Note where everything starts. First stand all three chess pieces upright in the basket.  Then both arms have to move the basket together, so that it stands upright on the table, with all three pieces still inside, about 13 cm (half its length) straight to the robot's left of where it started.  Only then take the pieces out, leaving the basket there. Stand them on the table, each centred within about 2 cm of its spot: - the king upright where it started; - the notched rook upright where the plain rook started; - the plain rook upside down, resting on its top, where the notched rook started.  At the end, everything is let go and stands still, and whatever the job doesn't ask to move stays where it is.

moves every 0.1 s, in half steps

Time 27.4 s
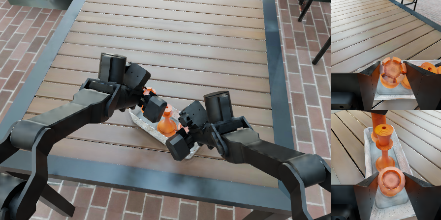C557 R516664342452569554576501565037 L495651365549564559577501436037

R500506500 L500526500
L500528500
L500530500
L498530500
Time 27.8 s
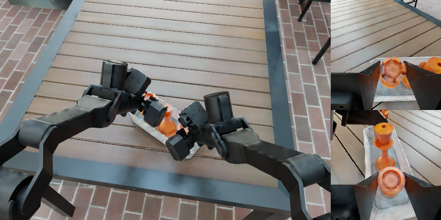C557 R516665343452569554576501565037 L495657365549564559577501436037

L500530500
L500532500
L500522502
L500514500
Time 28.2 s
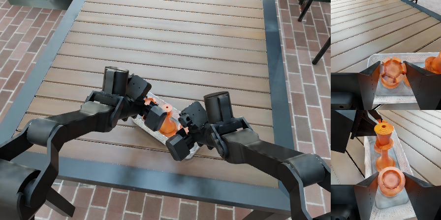C557 R516665343452569554576501565037 L495662365549564559577501436037

L500512500
L500512500
L500510500
R500500500498500500521 L500506500500500498521
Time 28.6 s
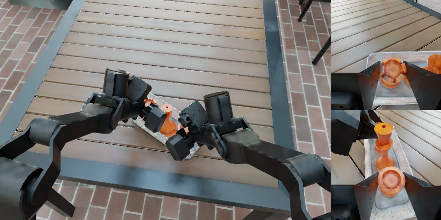C557 R516665343452569554576501565040 L495664365549564559577501436040

R500500500498500500521 L500502500500500498521
R500498500500500500515 L500500500500500500516
hold
hold
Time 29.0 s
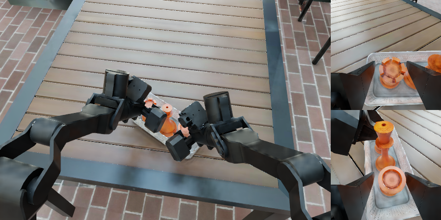C557 R516665342452569554576502565056 L495664365549564559577501436058

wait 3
R504490498 L496490496
R508482493 L493478492
R507478491 L491472491
R507478491 L493472490
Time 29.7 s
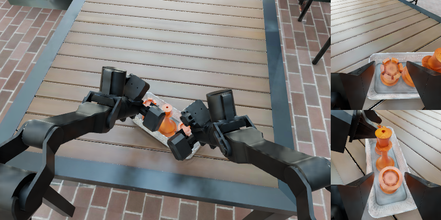C557 R518662341452569554576502565056 L494660364549564559577501436058

R505478492 L491476493
R507480489492508503500 L490474499496498502495
R511486487486516503500 L492474505494498502495
R509488489488514503500 L495476508
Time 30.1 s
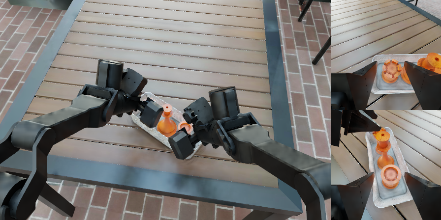C557 R519658339454572553580506560056 L493655364548566558577500437051

R507492489486520503494 L493478511494500502500
R509496485480526503494 L495476512492500503500
R505496490486520503500 L495482510494498502500
R507498489486520503500 L495484508494498502492
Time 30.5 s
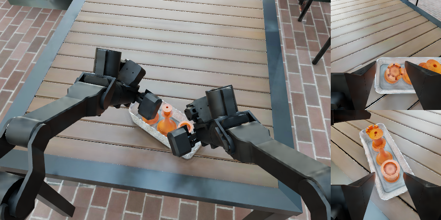C557 R521657337461576551587513548050 L491651366546569556578499437050

R509500487482524503494 L495480510492498503492
R511500483480532503492 L491474511492498505493
R513500483480532503494 L489474511490498505500
R511502483482532503500 L485482511486496505500
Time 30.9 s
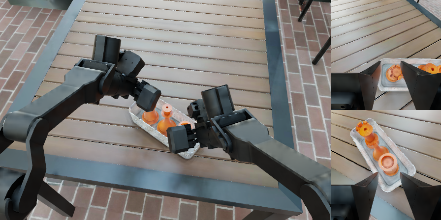C557 R523657333470582548594519527040 L490646368544574551579497438038

R509500487484530503500 L483492509484496507500
R511504489484532501500 L483508509486496507500
R509504491484534501500 L487520509488498505500
R511508491484536501500 L488528507490498503500
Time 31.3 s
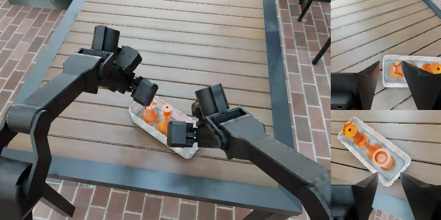C557 R525658331480587545598521502040 L487649369539580545580494440040

R509510491486534499500 L492526505492498503500
R506504496492522499500 L496516502
R504506500494520498500 L496516502
R506508500492524499500 L494518504496500502500
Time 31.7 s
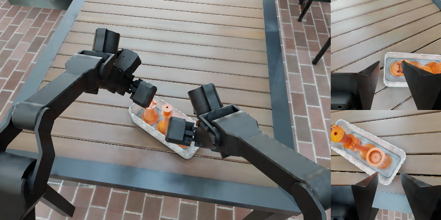C557 R526659330489590542597520484040 L486652370538582543581493441040

R506508498492524501500 L496518502
R504506500496522500500 L496518502496500500500
R504508502496520498500 L494514502496498500500
R506508502496520498500 L496514502
